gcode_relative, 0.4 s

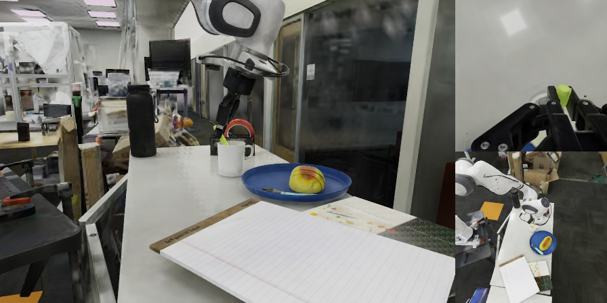R 585 -99 108, -21 32 -92, 84 54 0, 15. Camera 34 -698 238, 68 70 -22, 72 -70 0

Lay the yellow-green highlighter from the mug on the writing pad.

G91 G1 X-3.4 Y6.5 Z61.2 A0.0 B0.0 C0.0 S0.4
